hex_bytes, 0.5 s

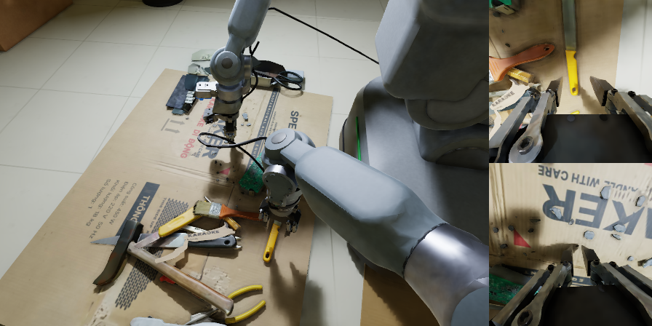R -44 707 635, 0 100 1, 1 -1 100, 17. L 81 667 299, 0 100 0, 92 -1 -40, 47. Camera 729, 0 79 61, 100 0 0

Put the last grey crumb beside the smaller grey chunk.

80380485B8017F180AE378008008008008008008B6
